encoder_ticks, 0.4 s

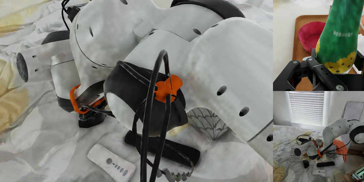R joints 53 70 2 -63 -65 109 -50, 591 464 101, 66 -53 -53, -64 -76 -3, 64. Camera -122 205 862, 57 23 -79, 13 -97 -18
2648,2840,2066,1329,1312,3288,1484,64

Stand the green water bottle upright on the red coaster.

2653,2863,2064,1350,1310,3284,1488,25
